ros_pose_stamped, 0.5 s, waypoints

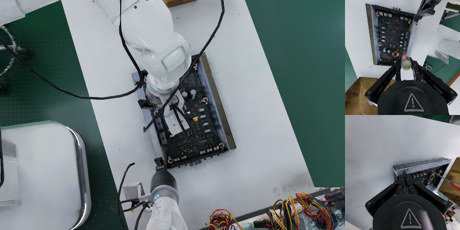R 349 -25 65, 0 41 -91, -15 90 41, 0. L 364 134 210, -6 0 -100, -94 -34 6, 28. Camera 371 -97 1354, 2 17 -99, 99 -12 0
right_pose: {position: {x: 0.3492, y: -0.0247, z: 0.0650}, orientation: {x: -0.074, y: 0.974, z: 0.211, w: 0.017}}
right_gripper: {position: 0.0000}
left_pose: {position: {x: 0.3643, y: 0.1342, z: 0.2103}, orientation: {x: 0.817, y: -0.576, z: -0.027, w: 0.016}}
left_gripper: {position: 0.0281}

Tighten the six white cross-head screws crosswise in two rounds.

right_pose: {position: {x: 0.3478, y: -0.0265, z: 0.0622}, orientation: {x: -0.073, y: 0.975, z: 0.210, w: 0.015}}
left_pose: {position: {x: 0.3599, y: 0.1394, z: 0.2044}, orientation: {x: 0.492, y: -0.870, z: -0.023, w: 0.029}}
left_gripper: {position: 0.0000}
